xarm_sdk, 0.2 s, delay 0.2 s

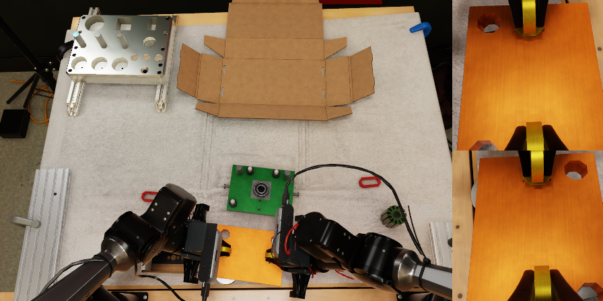R 103 -8 65, 8 64 -77, 99 -13 0, 9. L 117 91 65, -9 -63 -77, -99 13 0, 9. Camera 11 33 853, 37 6 -93, 0 -100 -7
right.set_servo_cartesian([103.4, -8.0, 65.0, -179.9, -39.9, 82.3])
right.set_gripper_position(73)
left.set_servo_cartesian([116.5, 90.6, 64.6, 179.7, -39.8, -97.5])
left.set_gripper_position(75)

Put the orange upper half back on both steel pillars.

right.set_servo_cartesian([102.5, -9.0, 80.3, -179.7, -40.3, 82.2])
right.set_gripper_position(0)
left.set_servo_cartesian([116.3, 89.9, 80.7, 179.8, -39.9, -97.3])
left.set_gripper_position(0)
